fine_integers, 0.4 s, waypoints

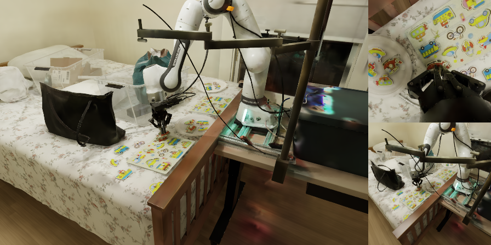R 382 288 48, -23 8 -97, 49 87 -4, 11. Camera -228 1201 718, 41 -77 -49, -88 -47 0
38184,28841,4842,-7499,-28002,-303,1114

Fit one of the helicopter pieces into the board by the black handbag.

39006,29938,4034,-7438,-28043,-743,6
